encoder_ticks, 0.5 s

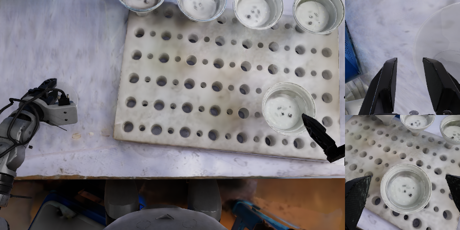R joints 23 -78 -73 -22 75 82 33, 228 -280 251, 74 30 -60, 37 -93 -1, 82. L joints -10 68 -21 3 27 -3 -25, 329 266 34, 71 -15 -69, -67 15 -73, 28. Camera 143 5 701, 17 -4 -98, -1 -100 4
2307,1166,1220,1793,2901,2977,2422,82,1934,2819,1803,2082,2354,2009,1759,28

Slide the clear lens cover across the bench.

2307,1166,1220,1793,2901,2977,2422,82,2361,2953,1974,1817,2307,2106,1919,28
